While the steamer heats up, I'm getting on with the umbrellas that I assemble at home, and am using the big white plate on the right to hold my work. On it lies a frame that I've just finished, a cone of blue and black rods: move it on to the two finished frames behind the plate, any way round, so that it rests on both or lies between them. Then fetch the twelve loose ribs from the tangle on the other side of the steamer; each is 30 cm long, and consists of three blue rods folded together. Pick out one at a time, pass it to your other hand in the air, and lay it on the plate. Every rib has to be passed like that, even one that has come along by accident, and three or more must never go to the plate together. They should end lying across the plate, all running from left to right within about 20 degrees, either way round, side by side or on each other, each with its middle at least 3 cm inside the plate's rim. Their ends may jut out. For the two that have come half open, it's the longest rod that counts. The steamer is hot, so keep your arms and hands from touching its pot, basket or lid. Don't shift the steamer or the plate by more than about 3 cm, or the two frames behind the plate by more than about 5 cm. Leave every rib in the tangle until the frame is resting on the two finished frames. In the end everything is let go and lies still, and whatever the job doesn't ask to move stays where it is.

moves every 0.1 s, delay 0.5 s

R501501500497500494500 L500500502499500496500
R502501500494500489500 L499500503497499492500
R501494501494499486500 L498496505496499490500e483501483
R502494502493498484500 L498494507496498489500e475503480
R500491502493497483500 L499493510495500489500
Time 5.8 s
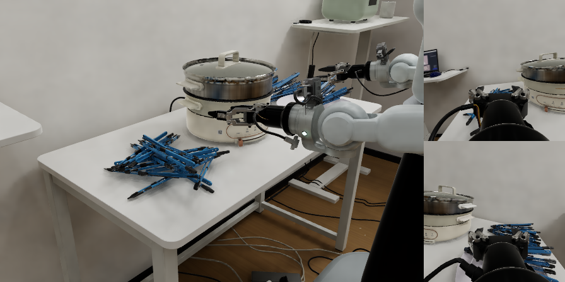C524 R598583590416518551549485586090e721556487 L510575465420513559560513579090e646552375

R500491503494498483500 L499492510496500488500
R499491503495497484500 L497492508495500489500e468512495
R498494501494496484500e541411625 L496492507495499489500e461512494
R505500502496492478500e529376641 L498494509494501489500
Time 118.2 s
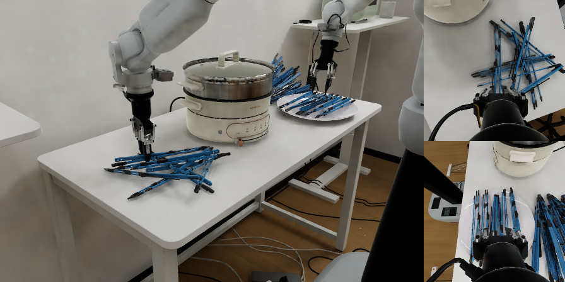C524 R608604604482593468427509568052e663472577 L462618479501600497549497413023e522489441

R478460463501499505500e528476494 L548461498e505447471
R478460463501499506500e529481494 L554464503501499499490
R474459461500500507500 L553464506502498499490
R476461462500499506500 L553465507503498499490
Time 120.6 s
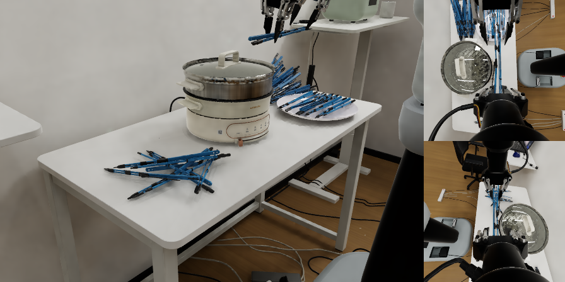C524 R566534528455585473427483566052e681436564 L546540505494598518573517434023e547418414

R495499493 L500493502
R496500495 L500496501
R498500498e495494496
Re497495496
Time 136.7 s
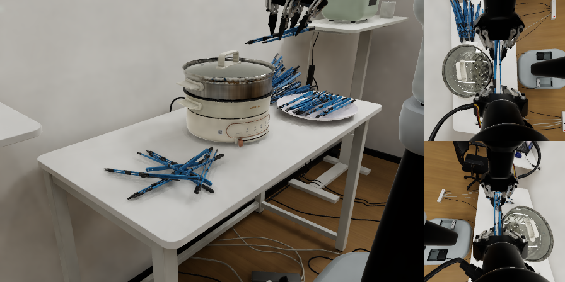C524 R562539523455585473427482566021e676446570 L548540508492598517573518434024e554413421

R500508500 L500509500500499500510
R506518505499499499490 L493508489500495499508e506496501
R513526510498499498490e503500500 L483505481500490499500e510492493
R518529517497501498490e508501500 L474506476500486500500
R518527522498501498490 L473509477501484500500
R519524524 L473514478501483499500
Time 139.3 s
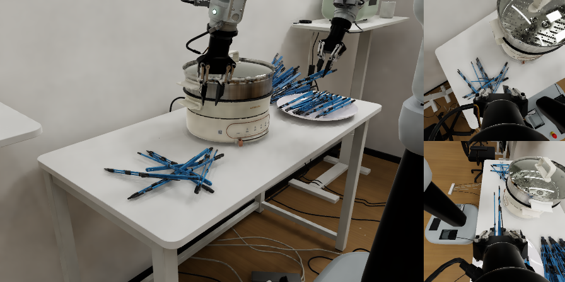C524 R598580567463585462425498566020e696466573 L502579477485598512592509538033e536430423

R522522525497500497490e495515503 L474524482501482498500e482527486
R522522525498501497490e495517503 L473524482501482498500e482529482
R521522524 L476525483501482498500
R521523523498501498490 L475524484501483499500
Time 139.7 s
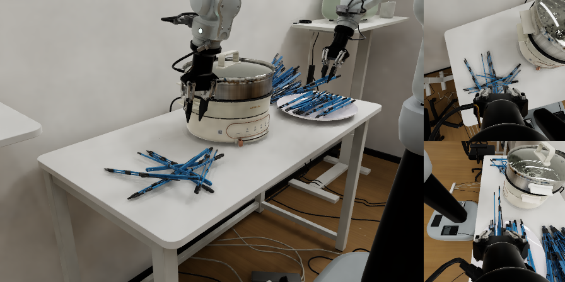C524 R605588576465584460426501567020e695470574 L492588471485598510580506559033e530438421

R519522521498500498490 L476523484501484499500e486531480
R512516513 L483515488501489499500e489526476
R509515508 L490511492501492498500
R506515506 L492509495501493499500
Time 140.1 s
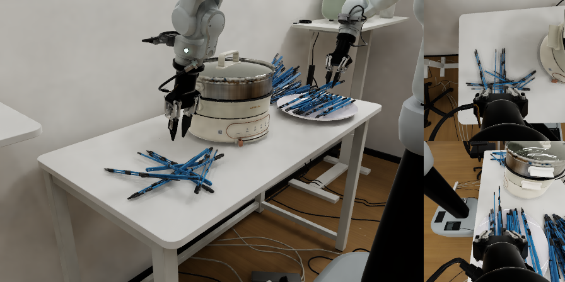C524 R614595586467584458426504567020e693475576 L483597465485599508563503577033e524448417

R507516507 L490509491500493500500e494518483
R506513505 L492508491500494499500e494519478
R505510504 L495507494501496499500
R504508503 L495505496500497500500
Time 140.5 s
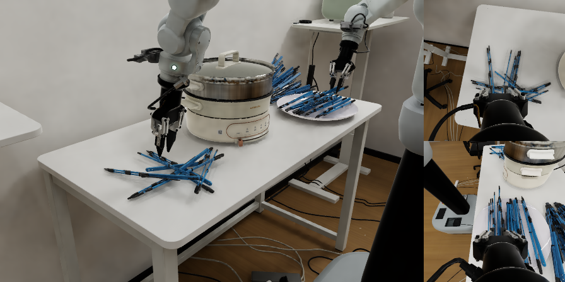C524 R619601592468584457426506567020e689479576 L476603461485599507551501586033e521457412

R503508503 L495505494500497500500
R502507502 L495505494500496499500e497515483
R502507502 L496505494500496499500e497517480
R502506503e499510500 L496505494500496499500
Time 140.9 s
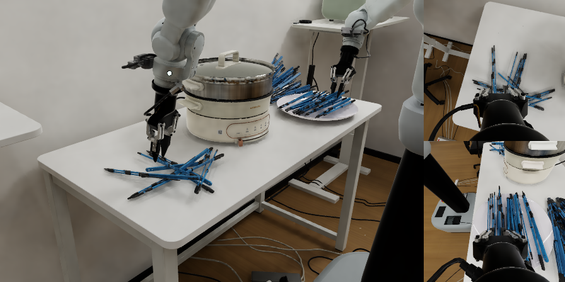C524 R621607595468584456426507567020e687482577 L473606460486599507544500590033e519462408

R502504502e501509500 L498503496
R501502500 L498502496
R503501499 L500501497e500505491
R502501500 L500501497e500505491
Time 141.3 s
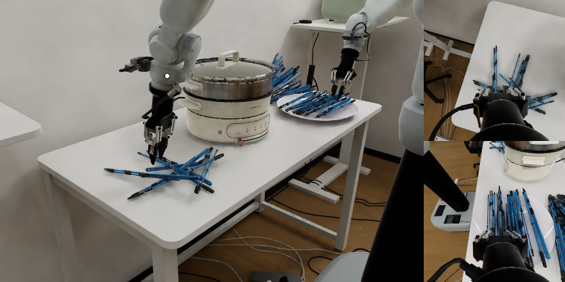C524 R622610597468584456426507567020e685484577 L472608459486599506540500592033e518465406

L500501496
L500502495
L500501496
L500500498
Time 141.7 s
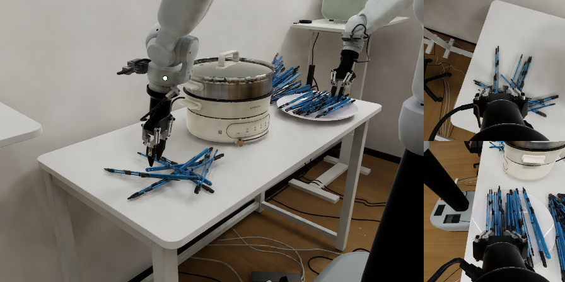C524 R622611597468584456426507567020e685486577 L471608459486599506539500592033e518468404

hold
hold
hold
hold
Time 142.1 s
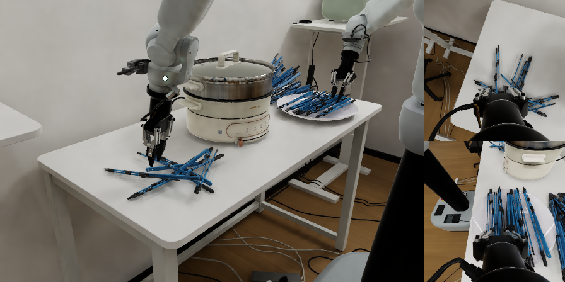C524 R623611597468584456426507567020e686486577 L471609458486599506538500592033e518469402

hold
hold
R499494499499500499525 L499507500501500501500
R498489498499500499525 L498513500
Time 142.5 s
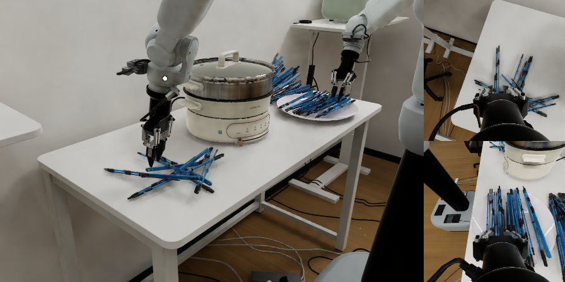C524 R623611597468584456426507567020e686486577 L471608458486599506538500592033e518469402

R496487500500500500522 L498515499
R498490499500500501507 L497511501500500502500e498515494
R500492500 L498508504e499515492
R500494499 L500508504
R500494499 L498508501
R500494499 L497507502501500501500
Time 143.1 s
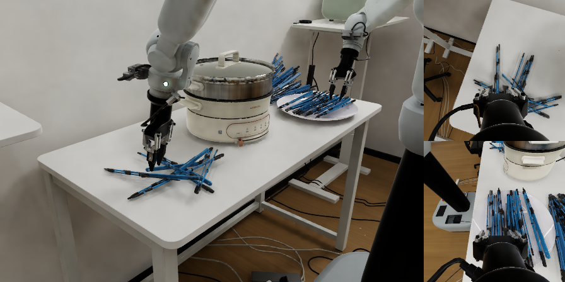C524 R622608597469584455426508567043e686485577 L471613457486599506538500593033e517472402

R500494499 L498506503e500509497
R501496499 L499504504e500507496
R501499499 L499501502
R502500500
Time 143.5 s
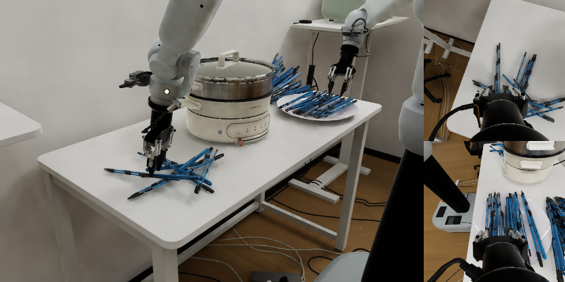C524 R621605597468584455426507567044e688483577 L470616457485599506538500593033e517476400

R502501500
R502501500
hold
hold
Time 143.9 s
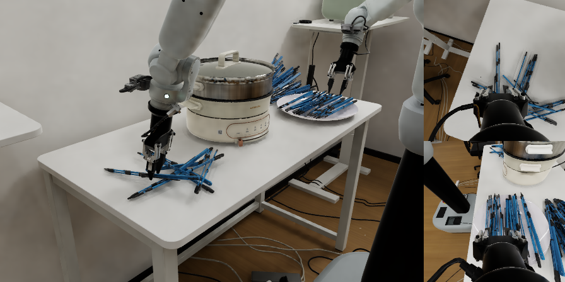C524 R621603596468584455426507567044e688482577 L470618458484598507539500592033e517478400

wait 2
R500500500500500500506 L500500500500500501466
R500500500500500500506 L500500500500500501466
R500500500500500500505 L501500500501500500477
L500500500501500500489
L500500500500500500489
L500500501500500500489
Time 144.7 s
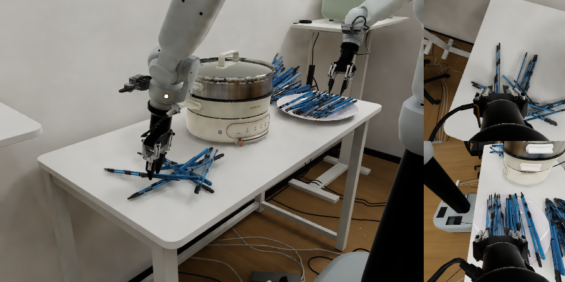C524 R621603596468584455426508567045e688482577 L470618458483598507538500592023e517478400

hold
R496495495501500500500 L502485502500501500490
R492491490 L503470502500502500490
R491490490501500501500 L502473502
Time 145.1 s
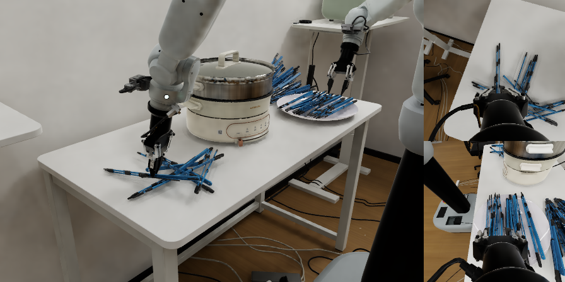C524 R621603596468584455426508567050e689482577 L470618458483598507538500592012e517478399

R491489490502500501500 L508476501501506501490e505491479
R490486487 L516473500500510501490e507489474
R487484485502499501500 L518469503501510501490
R484481483503499501500 L522470508501514501490
R482478478503500501500 L527473505501517501490
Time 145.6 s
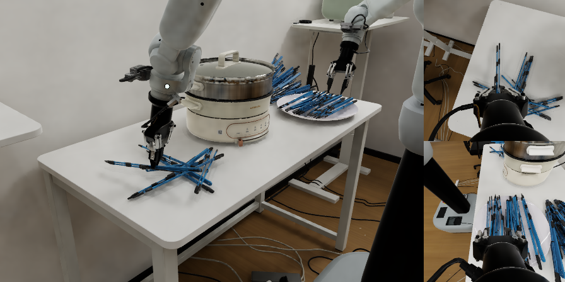C524 R619601594468584457426507567050e691480576 L470609459483598508540500592012e518474395

R479475476503500501500 L531474506501518502490
R480475476503499501500 L531474506501518502490
R479476477503499502500e514499496 L532474507501519501490e510482484
R479476477503499502500e513501496 L531474506501518501490e511479487
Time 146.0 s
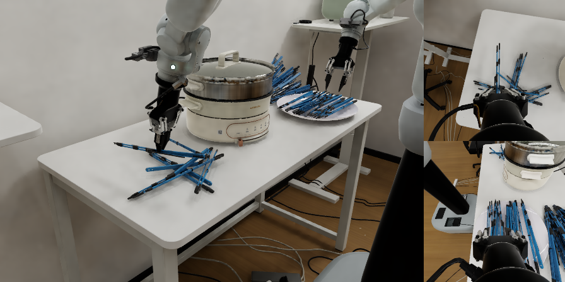C524 R616596589469586460427505568050e695476575 L476598459482598510554501584012e521469386

R479475476502499502500 L530473506500518502490
R480476476503499501500 L531472507501519502490
R479475477504499502500 L532472508501519502490
R479475476503499502500 L532473509501518502490e511479493
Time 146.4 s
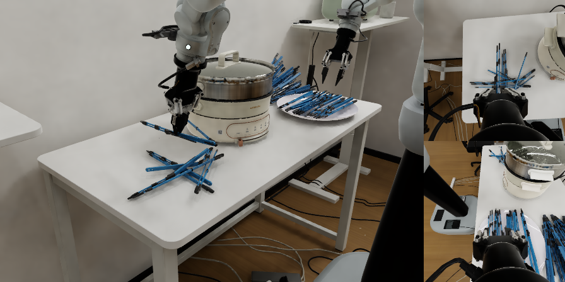C524 R608588580469588464427502568050e699473574 L488588462483597516574502567012e525464378

R480475476503499501500 L531473511501518502490e511473499
R479476476503499501500 L529472510500519503490
R478475475503499501500e495497501 L529474513500519503490
R479475475503499501500e494497502 L529477516500519503490e508471512
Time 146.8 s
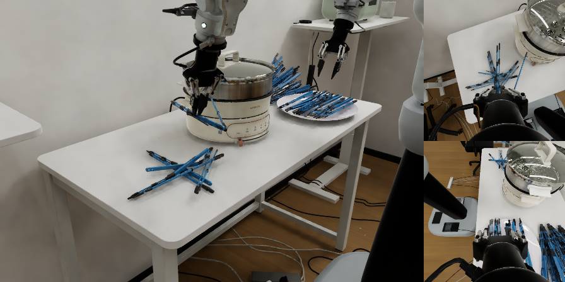C524 R602580572468589468427499568050e702472573 L498579464484597520588504547012e529459373

R479476474503498502500 L527481518500519503490e507468520
R480477475503498501500 L525483519500519503490
R479476475504498501500 L524486520499519503490
R479476475504498501500 L524486524500519503490e506471530
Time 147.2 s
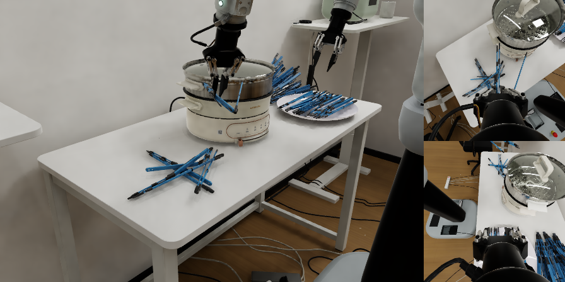C524 R594570563468591472428495569050e701469573 L512567470488596526598506521012e533450372

R480476474503498501500 L524488526500520503490e507468536
R480476475503499501500 L522490524499519503490
R479476475504499501500 L522492526500519503490
R479477474504498501500e474474498 L522493528501519503490e508478538
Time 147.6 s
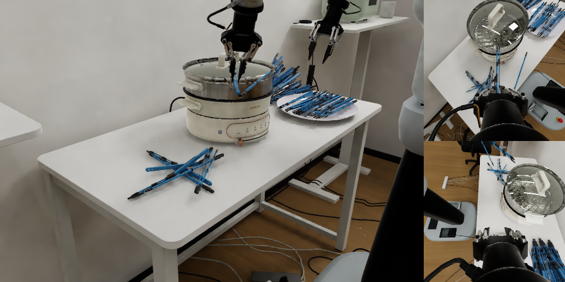C524 R587562554467591477427491568050e697467573 L522560477492595529599510494012e535440378

R480477474504498501500e473470496 L523493528500519503490e510477541
R482477477505498500500 L520493527499519503490
R482479477504498500500 L520490529500518503490
R482481478503498500500e472461486 L520489526500516503490
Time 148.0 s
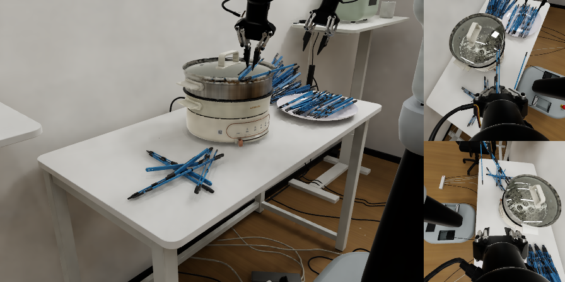C524 R581554546467592480428489568050e691463574 L531556487497595531595513471012e537432389

R488487484503498500500 L516491520500512502490
R487492486503499500500 L511489514500506501490
R487497485e478481490 L508486510
R488498485 L506485509500502501490
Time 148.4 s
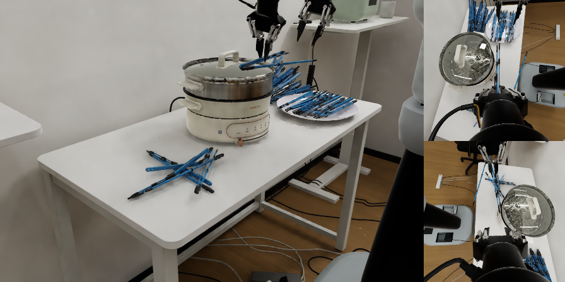C524 R572545536466593484428485567050e681452572 L541552499503595532582516445011e540425402

R490499489 L505488507e511489507
R492499491e485482488 L504491505e511489508
R493499492e486478485 L503493504
R494498496 L502494504499501500490
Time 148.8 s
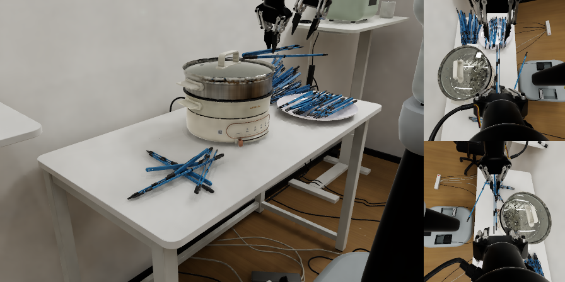C524 R568541531466593486428483567050e674443568 L546548505505595532575518437011e541423407

R494498495 L503494504
R494499494e488483486 L503494504
R494499493e487478482 L503494504500501501490
R497499498 L502497502
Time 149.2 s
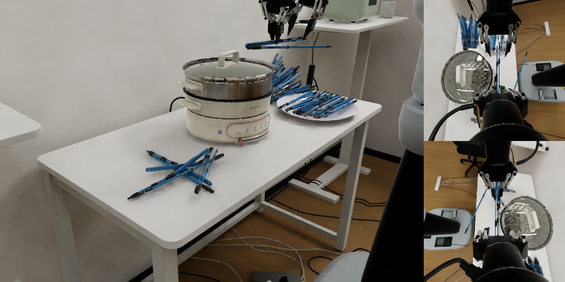C524 R564541526466593486427483566050e668437565 L548543508505595532575518436011e545420409

Le506495505
Le505495505
hold
hold
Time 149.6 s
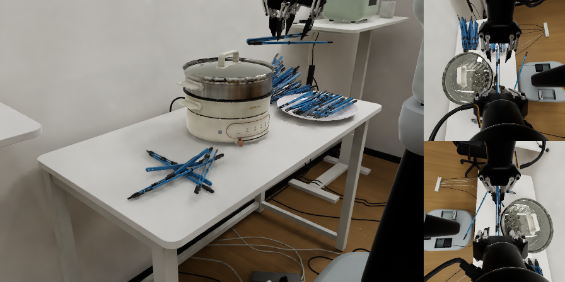C524 R563541524466593486427483567050e664432561 L549541509505595532574518435011e546419409

hold
hold
hold
hold
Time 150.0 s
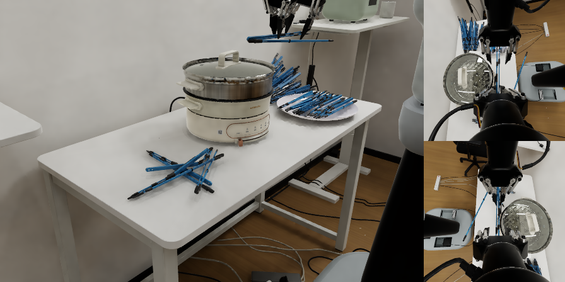C524 R562540524466593487427483566050e663429558 L549540509505595532574518435011e547418410

hold
hold
R500500500500500500460
R500500500500500500460
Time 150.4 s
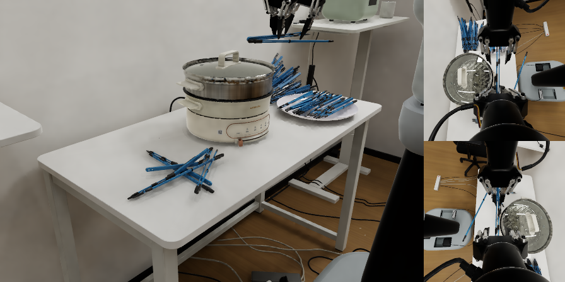C524 R562540523466593487427483566050e663429558 L549540509505595532573518435011e547417410

R500500500500500500460
R500500500500500500479
R500500500500500500488
R500500500500500500488
R500500500500500500488
hold
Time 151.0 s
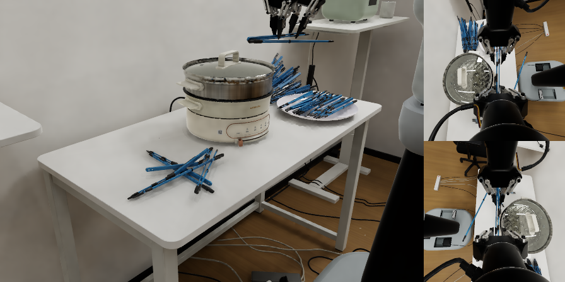C524 R562540523466593487427483566014e663429558 L549540509505595532573518435011e547417410

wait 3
R500504500 L500504500500500500532
R500508500 L500508500500500500532
R506518506500499499490e494493493 L493508491499501499527
R512525512e495492493 L485505481499501499510
R519527520501499498490 L477504479
R519526520 L476506479501499498500
R520524521499499499490 L478512480
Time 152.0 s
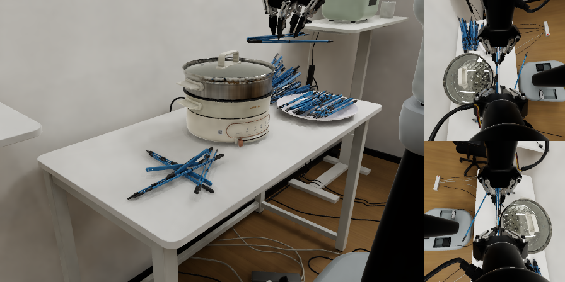C524 R561541524465593487427482566014e662429558 L549541509505595532574519435033e547418409

R520522522e509505506 L477515482500499498500
R521519524499500499490e511505505 L479518484e483519486
R521518527500500498490 L478520485500499497500e482521487
R519517527499500499490 L480522485500499497500
